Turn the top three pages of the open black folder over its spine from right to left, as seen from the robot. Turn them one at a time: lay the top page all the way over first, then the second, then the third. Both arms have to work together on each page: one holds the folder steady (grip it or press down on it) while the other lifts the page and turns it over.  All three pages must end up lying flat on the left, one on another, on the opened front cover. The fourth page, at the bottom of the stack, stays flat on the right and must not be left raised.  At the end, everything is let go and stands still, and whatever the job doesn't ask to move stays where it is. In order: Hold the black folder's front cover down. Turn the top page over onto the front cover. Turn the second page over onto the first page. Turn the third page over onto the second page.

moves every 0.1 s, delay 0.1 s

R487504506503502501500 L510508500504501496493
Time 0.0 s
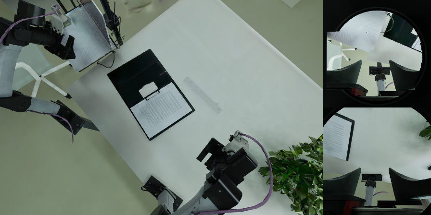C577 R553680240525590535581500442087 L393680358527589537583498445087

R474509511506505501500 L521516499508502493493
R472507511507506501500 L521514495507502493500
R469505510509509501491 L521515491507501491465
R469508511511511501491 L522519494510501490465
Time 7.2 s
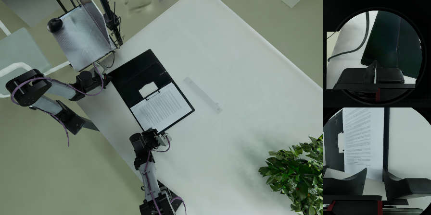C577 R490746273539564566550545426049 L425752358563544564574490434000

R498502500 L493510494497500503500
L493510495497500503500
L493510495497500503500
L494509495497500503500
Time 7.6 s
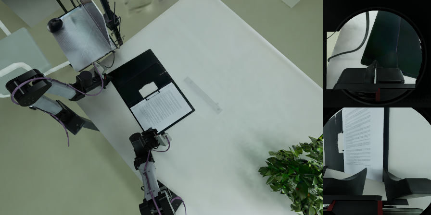C577 R490747274540564565549545426049 L425752358563544564574490434000

L494508495497500503500
L495508496497500502500
L495508496498500502500
L495508496498500502500
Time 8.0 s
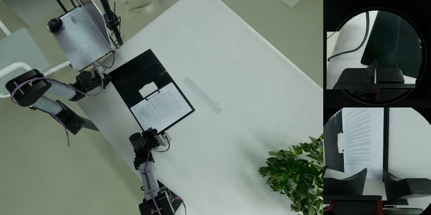C577 R490747274540564565549545426049 L425752358563544564574490434000

L495508496497500502500
L495508496497500503500
L496508496497500503500
L496508497498500502500
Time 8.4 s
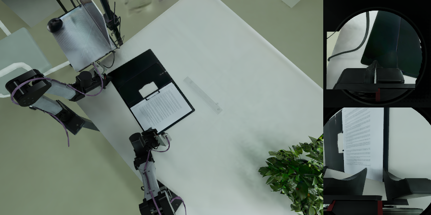C577 R490747274540564565549545426049 L425752358563544564574490434000

L496508497498500502500
L496508496497500502500
L496508497498500502500
L496507497498500502500
R499497500 L496508497498500503500
R500494500 L496508497498500502500
R499488501 L496508497498500502500
R500483501 L496508497498500502500
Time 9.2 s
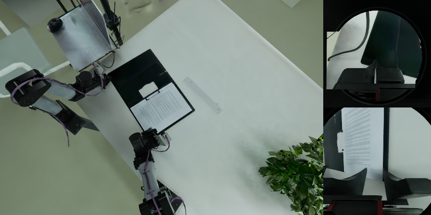C577 R490747273539565565549545425049 L425752358563544564574490434000

R501476503 L496508497497500502500
R501472504 L496508497497500502500
R501478504 L496507497498500502500
R501485504 L496507496498500503500
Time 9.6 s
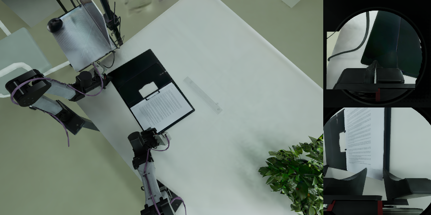C577 R489742273539566564550543425049 L425752358563544564574490434000

R501490503 L496508496498500503500
R501491503 L496507497498500502500
R502491503 L496507497498500502500
R502491503 L496508497498500502500
R501492503 L496507497498500502500
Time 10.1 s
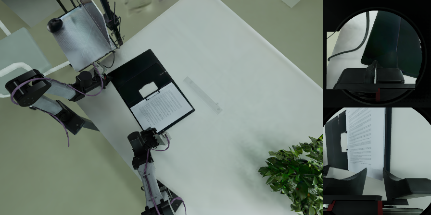C577 R489741274539566564550543425049 L425752358563544564574490434000

R501494503 L496508497498500502500
R502496502 L496508497498500502500
R502496502 L496508497497500502500
R502497502 L496508497498500502500
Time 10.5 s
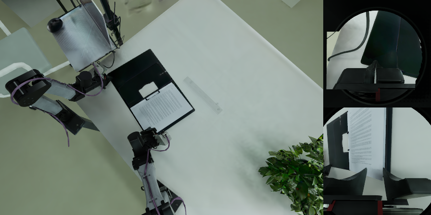C577 R489739274539566565550544425049 L425752358563544564574490434000

R501498502 L496508496498500502500
L496508496498500503500
L496508497497500502500
R502502499 L496507497498500502500
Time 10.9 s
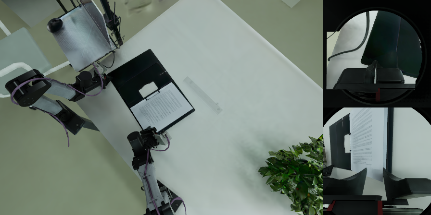C577 R489738275539565566549546426049 L425752358563544564574490434000

R502504497 L496507497498500502500
R502505496 L496508497498500503500
R502505496 L496508497498500502500
R498491501 L495509496497500503500
R494477505 L494511495497500503500
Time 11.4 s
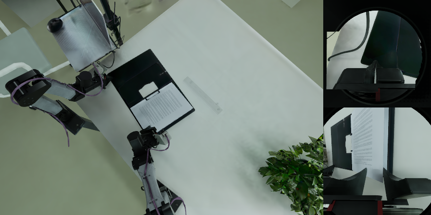C577 R489738275539565566549546426049 L425752358563544564574490434000

R492473508 L494511495497500503500
R488467515499498498489 L494511495497500503500
R487466516496495495489 L495510496497500503500
R485464521494492493494 L495510496497500503500
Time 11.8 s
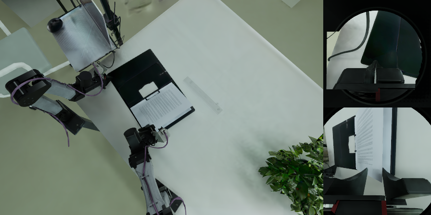C577 R487728278539566564550543425041 L425752358563544564574490434000

R489479514494493493500 L495510495497500503500
R487484514492489490490 L494511495497500503500
R484484515490484487490 L494511495497500503500
R485486515492485489495 L495510495497500503500
